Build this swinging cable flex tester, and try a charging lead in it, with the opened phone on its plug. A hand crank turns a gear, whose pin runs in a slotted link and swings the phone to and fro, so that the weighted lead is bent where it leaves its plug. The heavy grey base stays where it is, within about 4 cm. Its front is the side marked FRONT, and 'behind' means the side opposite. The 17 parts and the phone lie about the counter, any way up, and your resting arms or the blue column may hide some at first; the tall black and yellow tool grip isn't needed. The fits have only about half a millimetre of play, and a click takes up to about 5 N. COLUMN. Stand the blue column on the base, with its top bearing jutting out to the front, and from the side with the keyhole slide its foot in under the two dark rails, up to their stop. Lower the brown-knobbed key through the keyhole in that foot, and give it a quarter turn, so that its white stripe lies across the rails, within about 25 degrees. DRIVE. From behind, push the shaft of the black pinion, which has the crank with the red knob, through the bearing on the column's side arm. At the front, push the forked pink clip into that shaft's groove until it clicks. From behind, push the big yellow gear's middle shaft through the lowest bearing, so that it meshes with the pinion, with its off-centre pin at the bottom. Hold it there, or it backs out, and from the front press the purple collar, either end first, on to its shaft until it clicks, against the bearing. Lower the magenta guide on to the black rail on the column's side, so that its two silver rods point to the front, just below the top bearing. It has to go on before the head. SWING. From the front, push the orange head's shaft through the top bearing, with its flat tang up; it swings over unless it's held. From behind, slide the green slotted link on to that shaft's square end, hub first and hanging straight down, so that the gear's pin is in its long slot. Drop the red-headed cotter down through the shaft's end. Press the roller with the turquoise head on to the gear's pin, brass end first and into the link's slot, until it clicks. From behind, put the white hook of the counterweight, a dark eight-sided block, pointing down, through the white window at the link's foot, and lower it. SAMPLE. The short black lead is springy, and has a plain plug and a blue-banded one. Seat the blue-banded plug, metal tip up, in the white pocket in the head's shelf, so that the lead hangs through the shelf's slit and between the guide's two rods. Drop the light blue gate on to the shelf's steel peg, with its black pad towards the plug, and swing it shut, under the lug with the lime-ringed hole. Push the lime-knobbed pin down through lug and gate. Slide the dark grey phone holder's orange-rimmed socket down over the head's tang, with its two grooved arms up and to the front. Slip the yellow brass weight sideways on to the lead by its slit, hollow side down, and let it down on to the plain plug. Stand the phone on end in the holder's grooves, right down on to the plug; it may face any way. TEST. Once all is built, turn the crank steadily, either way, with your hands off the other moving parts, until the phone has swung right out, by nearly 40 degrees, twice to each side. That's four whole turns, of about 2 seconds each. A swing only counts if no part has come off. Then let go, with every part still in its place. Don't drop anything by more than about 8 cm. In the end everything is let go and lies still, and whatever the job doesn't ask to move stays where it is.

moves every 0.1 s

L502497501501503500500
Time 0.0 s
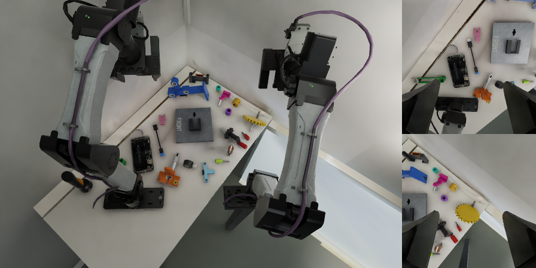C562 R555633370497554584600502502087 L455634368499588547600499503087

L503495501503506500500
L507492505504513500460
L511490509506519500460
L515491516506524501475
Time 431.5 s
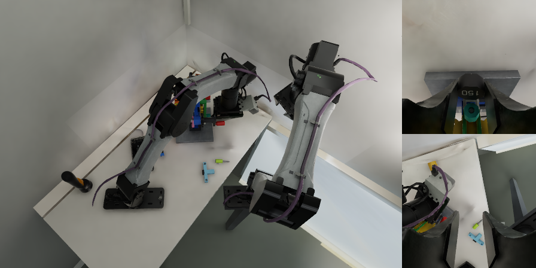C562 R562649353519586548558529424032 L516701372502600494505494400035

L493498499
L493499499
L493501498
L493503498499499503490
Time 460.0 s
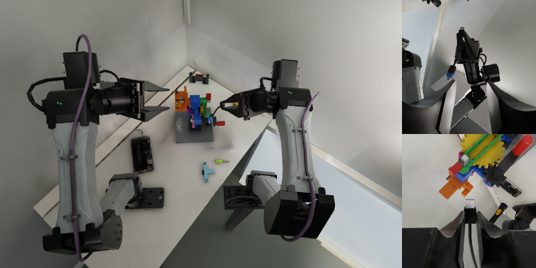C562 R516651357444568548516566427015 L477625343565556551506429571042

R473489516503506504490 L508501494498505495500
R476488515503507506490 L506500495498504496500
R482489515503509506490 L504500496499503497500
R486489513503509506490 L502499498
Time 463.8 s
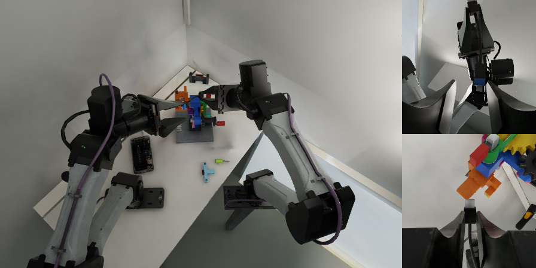C562 R501648363444560557498568427015 L487633340574534558494417556042

L500494512502494499500
L501495510502495499500
L500496510501495499500
L499497510501495499500
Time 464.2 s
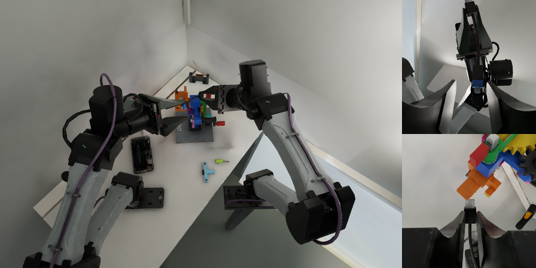C562 R501648363444560557498568427015 L488633340573534559494417555042

L498496509501495499500
L499496508501496499500
L499496508501496499500
L499496508501496499460
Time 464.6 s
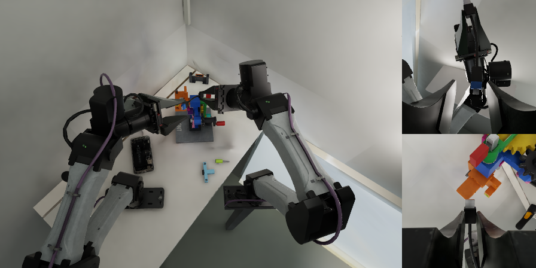C562 R501648363444560557498568427015 L488633341572533560493417555032

L498496507501497499460
L499497505501498499478
L499499503500498500487
L499500502500499500487
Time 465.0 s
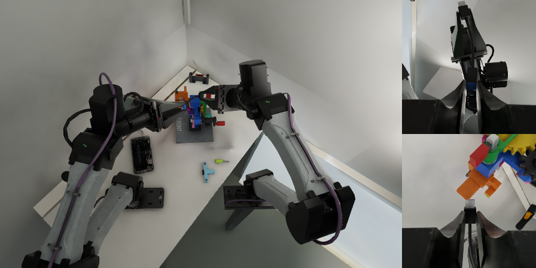C562 R501648363444560557498568427015 L488632342572532562491416554014

L499501501500499500487
hold
hold
hold
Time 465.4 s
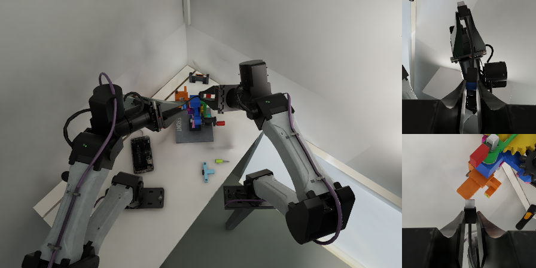C562 R501648363445560557498568427015 L488632342572532562491416554014

hold
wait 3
R500499500500499501514
R499499500500499501512
R499499500500499501510
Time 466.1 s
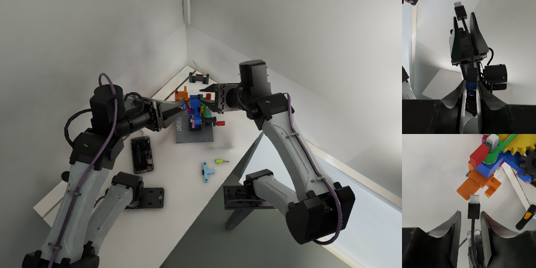C562 R501648363444560557498568427026 L487633343570533563491416554014

L500498498
L501497497
L501497496
L501497496
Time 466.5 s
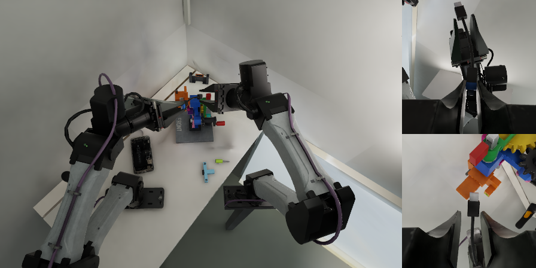C562 R500648363443560557498568427026 L487633343570533563491416554014

L501497497
R503499499 L501497496
R506498498 L501497496
R513494493 L501497497
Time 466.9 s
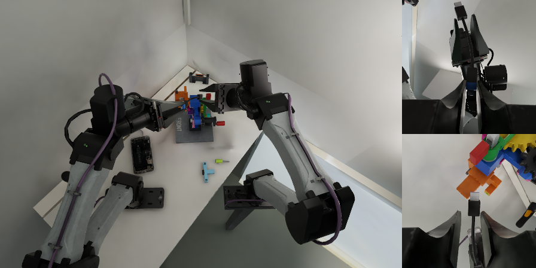C562 R501648363443560557498568426026 L487633343570533563491416554013

R519490488 L501497497
R526484480500500498500 L501497498
R529482473499498497500 L500497499
R520490476498497497500 L500497499
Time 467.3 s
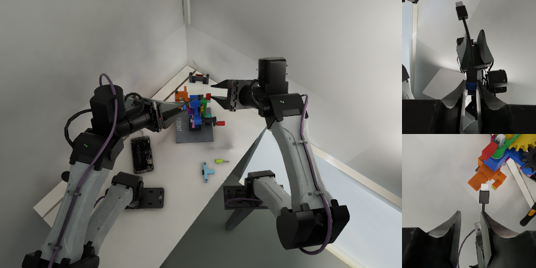C562 R510640361446557561494570429026 L488633343571533562491417555013

R513498477497495498500 L500497499
R508504477495495498500 L500497500
R507504482496496499500 L497493505499498502490
R503502486497497499500 L494489511497495504490
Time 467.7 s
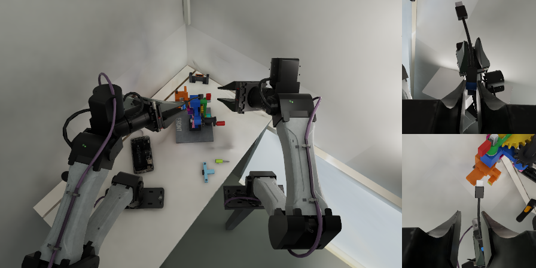C562 R514639357445559559496569428026 L487630342571532563491416554013

R499504489498496499500 L487483521492491507490
R499504491498497499500 L482485530487488510490
R500504493 L477495533482486513490
R500503494 L476506529479486515490
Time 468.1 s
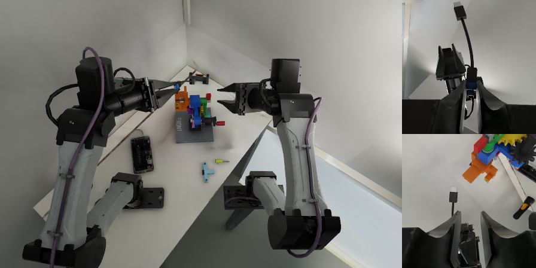C562 R513639356444559557498568427026 L483620350563541566489421560013

R500503495 L475520523476487516490
R500502497 L474526519474488516490
R501501498 L475533515473489515490
L476536513472491515490
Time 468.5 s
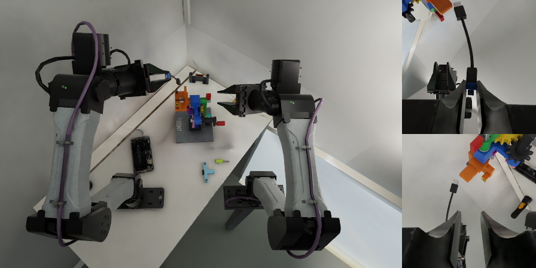C562 R514640355444560557499568427026 L476622358550562560488436576013

L479540509471494514490
L480541507470495514490
L483544505470497512490
L484546504470498511490
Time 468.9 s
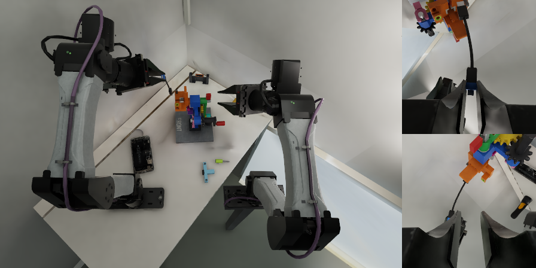C562 R514640355444560557499568427026 L472630363542580543489457590013

L487552505471498509490
L490554505472499508490
L492546502477500507490
L495546502478501506490
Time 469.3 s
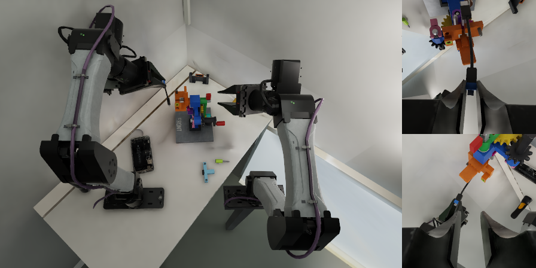C562 R514640355444560557499568427026 L471642367540588526489477597013

L498544501479502506490
L500544499480502506490
L500540498481503505490
L501535495483503505490
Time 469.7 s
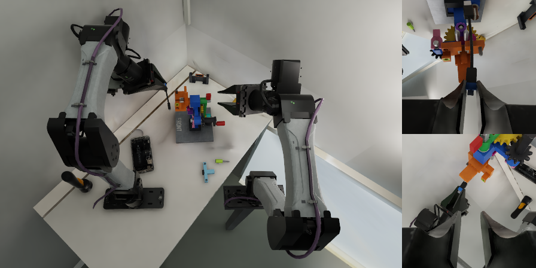C562 R514640355444560557499568427026 L470650371539591514489489599013

L502532493485504505490
L502527491487504505490
L503523490488504504490
L503522491489503504490
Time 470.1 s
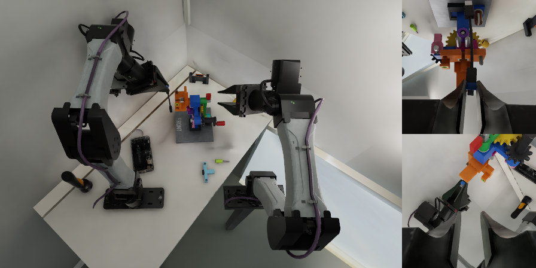C562 R514640355444560557499568427026 L472654372539592509490495599013

L504522491489503504490
L504520491490503504490
L505518491490502504490
L505517492491502504490
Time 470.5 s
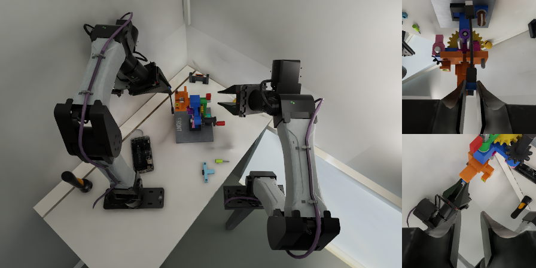C562 R514640355444560557499568427026 L473656372539592506493497600013

L503516492491501504490
L501515493492501504490
L499514493492500504490
L499514493492500504490
L499514493492500504490
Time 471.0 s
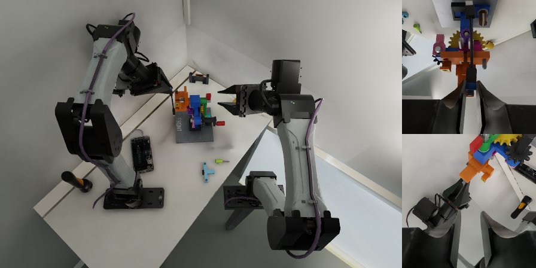C562 R514640355444560557499568427026 L474656372539592505493498600013

L499514493492500504490
L499512493493501504490
L499509493495500503490
L498505493496500502490
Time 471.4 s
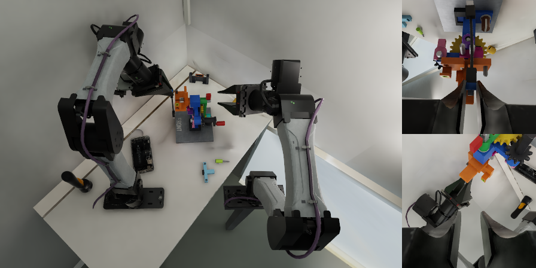C562 R514640355444560557499568427026 L474659372537593501494502600013

L498503494497500501490
L499503495
L499502496
L500502497
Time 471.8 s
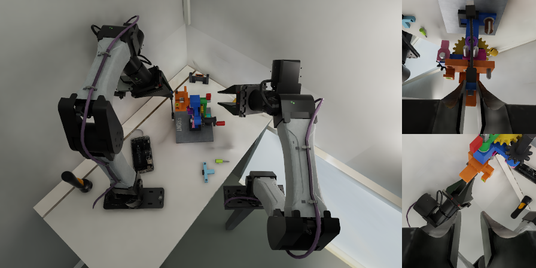C562 R514640355444560557499568427026 L474660370536593499493504600013

hold
hold
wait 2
L503499500
L506499499502501501490
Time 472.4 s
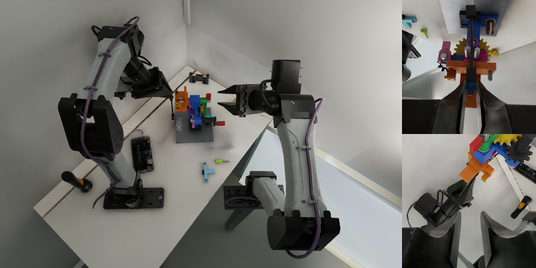C562 R514640355444560557499568427026 L474660370536593498494505600013

L507499499
L505498500
L502497502503500500490
L500497504503499500490
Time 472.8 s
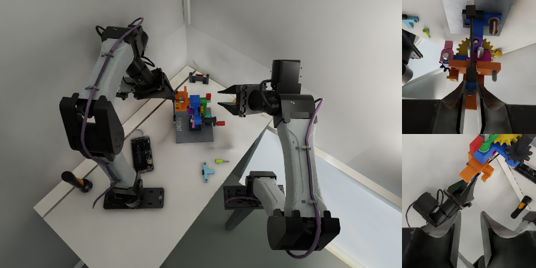C562 R514640355444560557499568427026 L476661369535594497495506600013

L500497503503499500490
L500497503504499500490
L500497503504500500490
L500496504504500499490
L501495504504500499490
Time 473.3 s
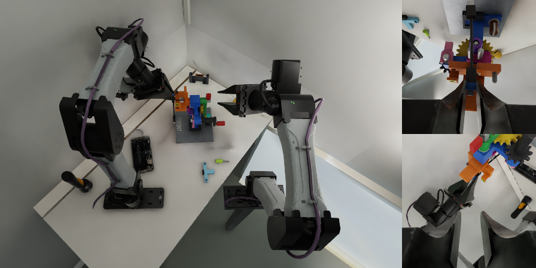C562 R514640355444560557499568427026 L476661369535594497495505600013

L501495504504500499490
L501496503
L500498502
hold
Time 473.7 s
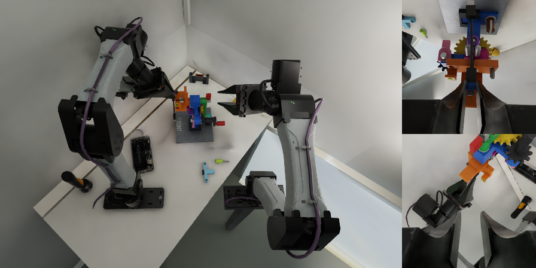C562 R514640355444560557499568427026 L476660370535594500495502600013

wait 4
L502500500
L503499500
L505499500
L506499500
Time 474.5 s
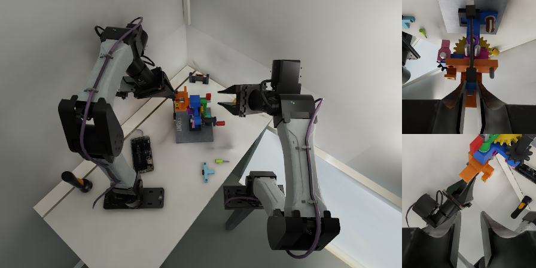C562 R514640355444560557499568427026 L476660370535594500495502600013

L507499500
L507498501500501499490
L506498501
L505498501
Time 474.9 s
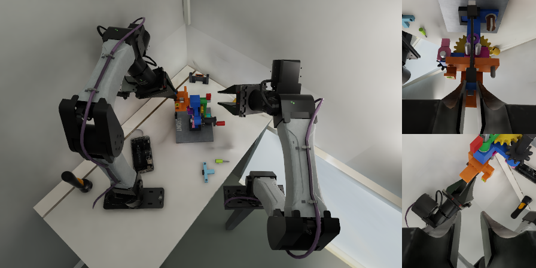C562 R514640355444560557499568427026 L477660370535594500495502600013

L504498501
L503499501
L503498501
L503498501
L503498501
L502499501
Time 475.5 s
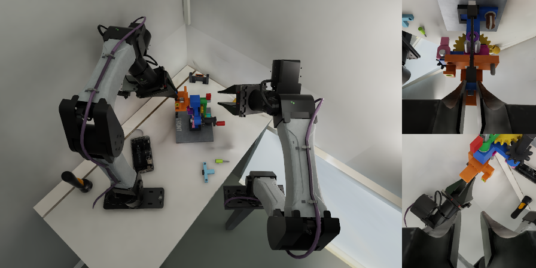C562 R514640355444560557499568427026 L478659370535594501496501600013

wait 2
L501502499
L501502499
L500502499
L500502499
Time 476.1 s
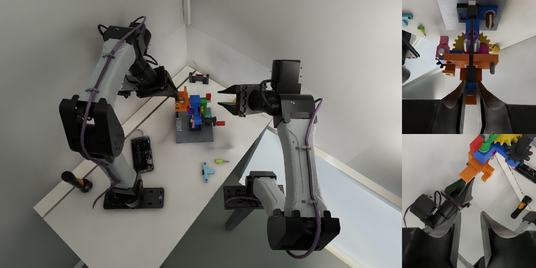C562 R514640355444560557499568427026 L478659370536593501496501600013

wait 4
L501501499
L502501499
L506501499
L508501499
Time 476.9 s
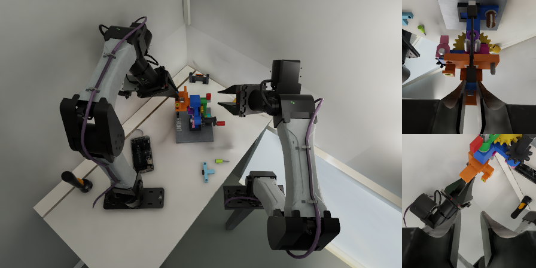C562 R514640355444560557499568427026 L479659370536593500496502600013

L507501500
L507500501
L508500502501499501490
L508500502
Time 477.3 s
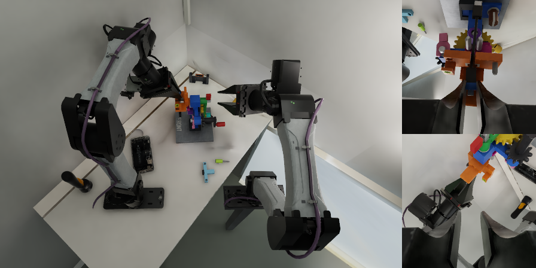C562 R514640355444560557499568427026 L481659370536593499495503600013

L507500503
L505500503
L503500503
L502500503
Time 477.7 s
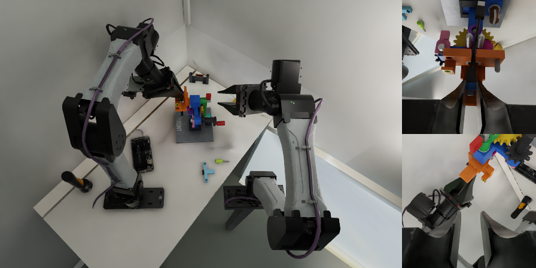C562 R514640355444560557499568427026 L483659370536593499494504600013

L502500503
L502500503
L501500503
L501500503
L501500503
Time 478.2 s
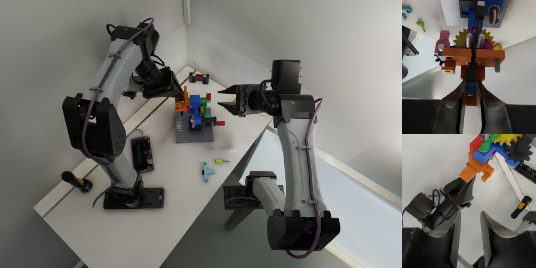C562 R514640355444560557499568427026 L483659370536593499494503600013

L501500503
L501500502
L501500502
L501500502
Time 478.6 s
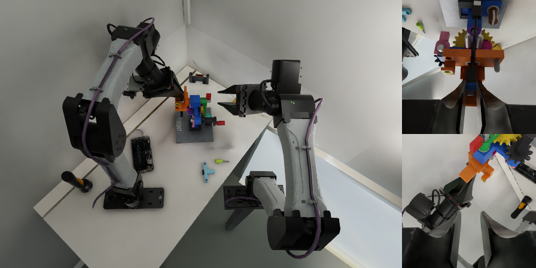C562 R514640355444560557499568427026 L483659370535594499495503600013

L501500502
L501500502
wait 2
L501501501
L502502502
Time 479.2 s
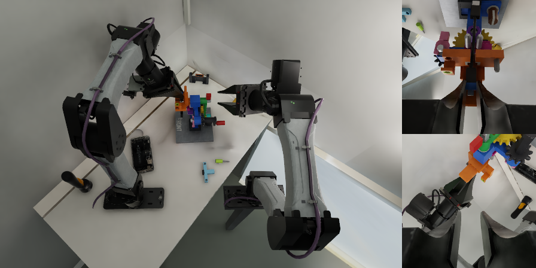C562 R514640355444560557499568427026 L483660370535594499495503600013

L502502502
L501502502
L501502501
L502502501
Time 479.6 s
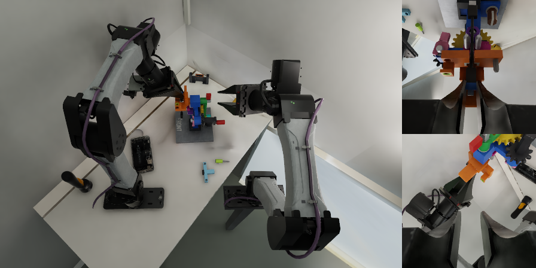C562 R514640355444560557499568427026 L483660370534594500495502600013

L501503501
L501504501
L501506500
L501507500
L501508499
L501508498
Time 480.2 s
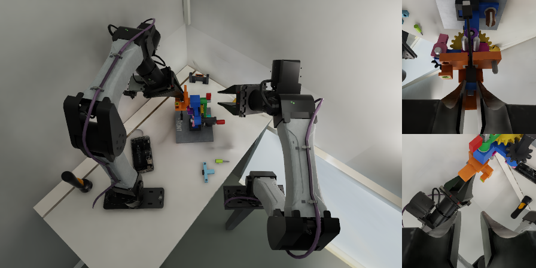C562 R514640355444560557499568427026 L483661371534594500495502600013

L501508498
L501507498499500500490
L501507498
L501507498
L501507498
L501507498
L501507498
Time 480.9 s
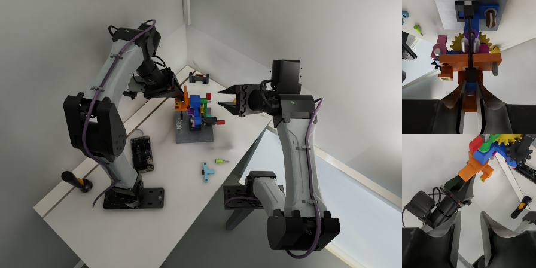C562 R514640355444560557499568427026 L483661371534594500495502600013

L501507498
L501507498
L501507498
L500507498
L500507498
L501507498
L501507498
L501507498
L500507498
L501507498
L501505498
L502503497
L502501497498501500490
L502500497
L502500497
L502500498
L502500498
L503500498
L503501498
L502502499
L502504498
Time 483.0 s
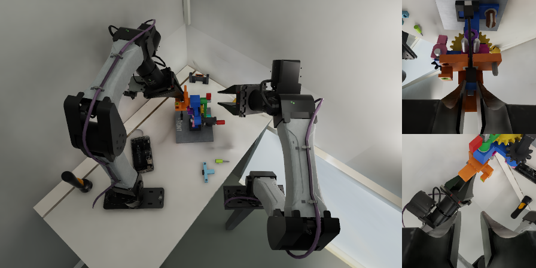C562 R514640355444560557499568427026 L483661371534594500495502600013

L502505498
L502506498
L502507498
L502507498
L502507498
L502507498
L502507498
L502508498
L502508498
L502507498
L502507498
L502507498
L502508498
L502507498
L502508498
L502508498
L502507498
L502508498
L503505497
L503503497
L504501497498500500490
L504499496
L504499496
L504499497
L505500498
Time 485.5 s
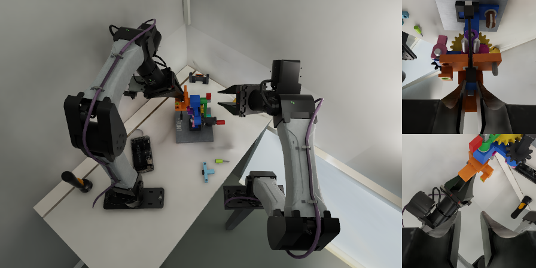C562 R514640355444560557499568427026 L483661371533594500494502600013

L505500498
L505501498
L504502498
L503503498
L502504498
L502506498
L502506499
L501507499
L501507499
L501507499
L501507499
L501507499
L501507499
L501507499
L501507499
L501507499
L501507499
L501507499
L501507499
L501507499
L501507499
L501507499
L501505499498501496490
L501502499499501493490
L501499499499501490490
L500496499500501488490
